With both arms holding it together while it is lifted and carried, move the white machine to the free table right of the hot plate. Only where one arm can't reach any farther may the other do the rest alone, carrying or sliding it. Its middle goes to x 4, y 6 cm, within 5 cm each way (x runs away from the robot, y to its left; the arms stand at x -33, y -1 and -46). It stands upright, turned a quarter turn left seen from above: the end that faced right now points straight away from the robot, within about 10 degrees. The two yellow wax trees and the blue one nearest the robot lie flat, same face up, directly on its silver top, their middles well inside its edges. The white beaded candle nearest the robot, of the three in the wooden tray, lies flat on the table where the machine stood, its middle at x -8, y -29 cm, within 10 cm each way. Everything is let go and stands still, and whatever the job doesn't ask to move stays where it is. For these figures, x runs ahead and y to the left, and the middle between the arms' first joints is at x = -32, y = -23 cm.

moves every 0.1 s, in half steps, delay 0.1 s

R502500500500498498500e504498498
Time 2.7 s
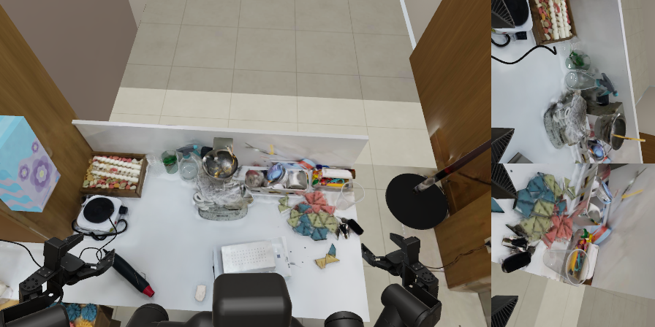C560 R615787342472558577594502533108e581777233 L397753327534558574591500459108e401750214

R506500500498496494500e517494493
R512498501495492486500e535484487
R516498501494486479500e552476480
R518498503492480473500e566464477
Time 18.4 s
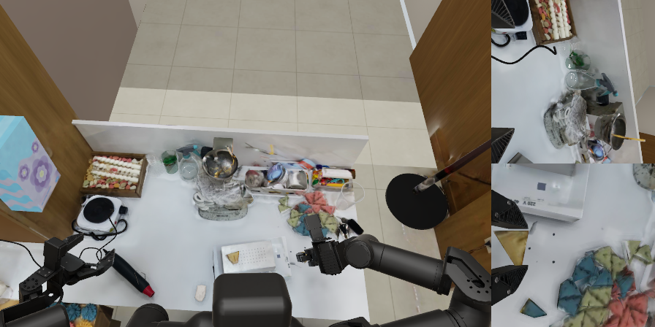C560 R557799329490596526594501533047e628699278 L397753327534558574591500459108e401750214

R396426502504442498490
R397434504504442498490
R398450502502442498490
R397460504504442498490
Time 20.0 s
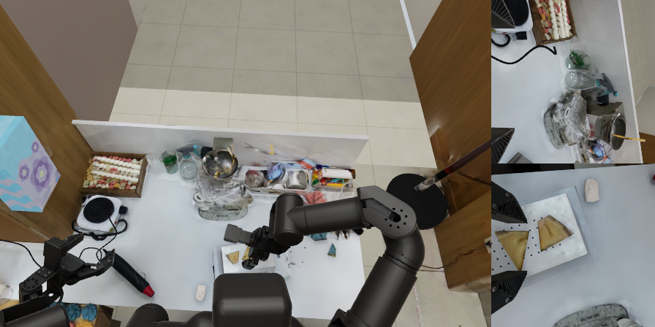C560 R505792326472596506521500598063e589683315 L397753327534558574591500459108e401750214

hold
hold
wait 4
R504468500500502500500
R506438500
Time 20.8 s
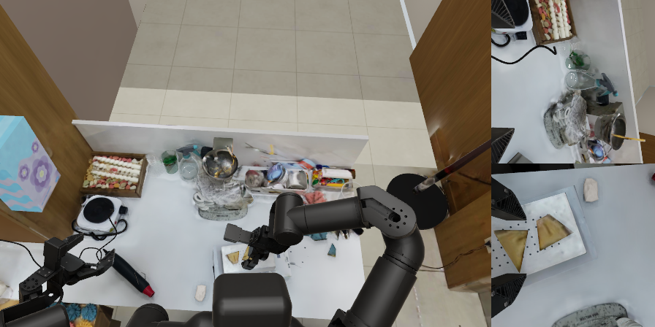C560 R505791326472596505521501598067e590682314 L397753327534558574591500459108e401750214

R544440507504524500500
R584462508504546500500
R610488506500556500493
R612502509500556502493
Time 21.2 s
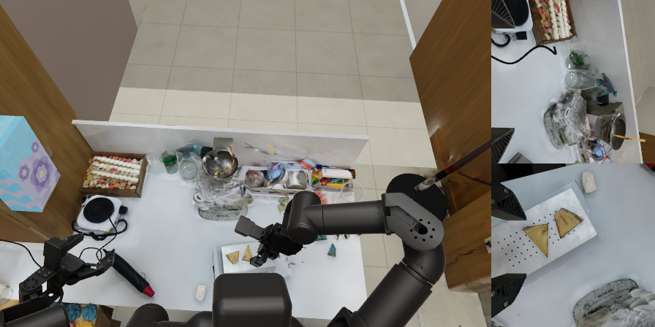C560 R516781327474596512542500591067e600678306 L397753327534558574591500459108e401750214

R614520505500558500492
R614534503500558500495
R612552499498556502500
R612564499498558502500
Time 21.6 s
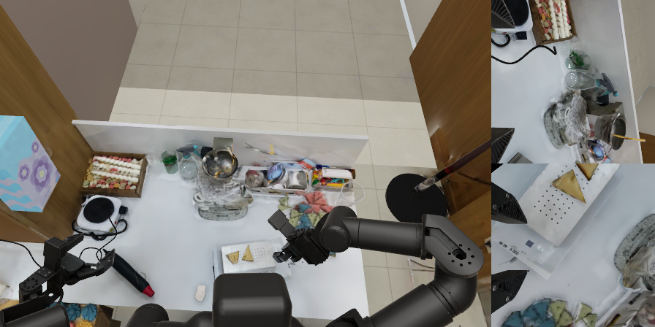C560 R539786330481595523574499567059e617685292 L397753327534558574591500459108e401750214

R611574497498556502500
R607580494496554502500
R607582492496554502500
R609582496498554500500
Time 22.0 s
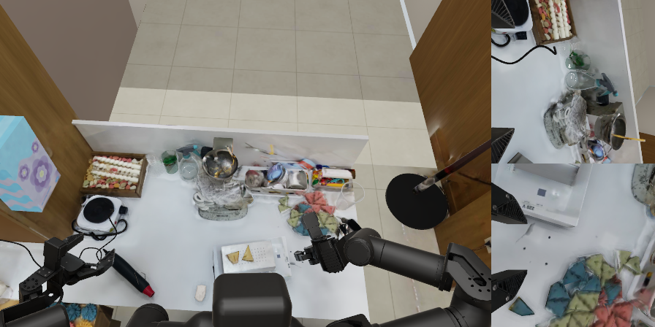C560 R561799331490595529594499534059e629698276 L397753327534558574591500459108e401750214

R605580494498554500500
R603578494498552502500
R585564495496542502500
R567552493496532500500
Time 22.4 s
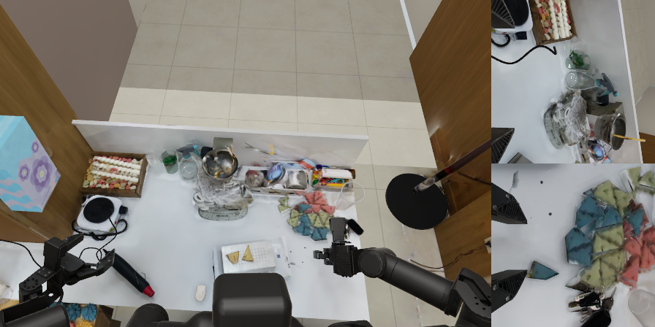C560 R582814332500595530600500498059e633707265 L397753327534558574591500459108e401750214

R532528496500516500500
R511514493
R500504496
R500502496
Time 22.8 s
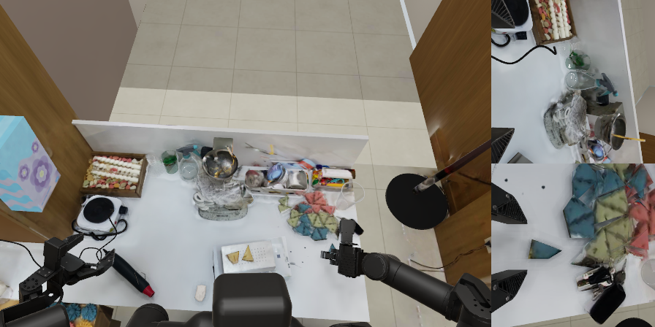C560 R588819332504595530599500488059e633709263 L397753327534558574591500459108e401750214

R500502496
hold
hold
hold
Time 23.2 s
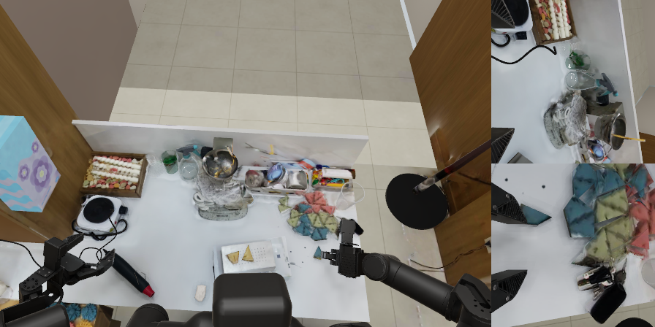C560 R588819331504595530599500487059e633709263 L397753327534558574591500459108e401750214

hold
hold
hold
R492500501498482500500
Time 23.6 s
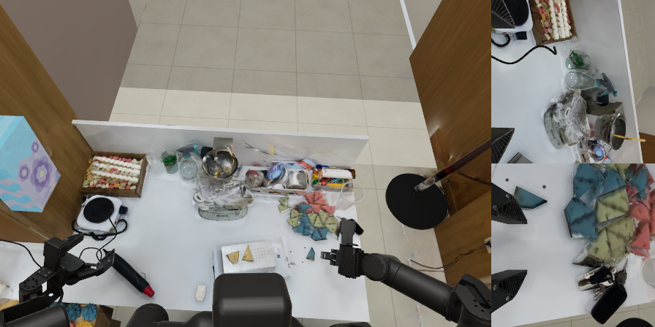C560 R588819331504595530599500487059e633709263 L397753327534558574591500459108e401750214

R482500505498462500500
R481498513502452498505
R479496512502448498505
R477496510500446498507
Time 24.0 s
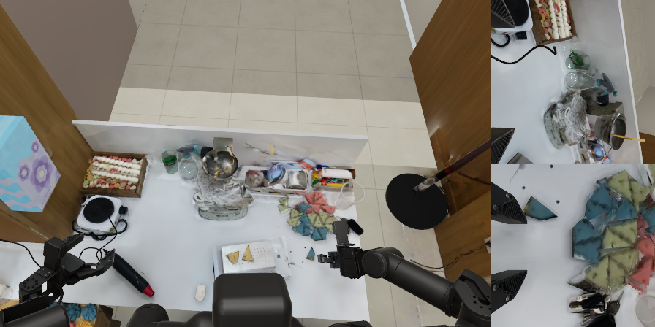C560 R583820331493596528598501520061e633707266 L397753327534558574591500459108e401750214

R477496514500444498500
R477496512502444498506
R477498510502446498500
R475498508500446500505
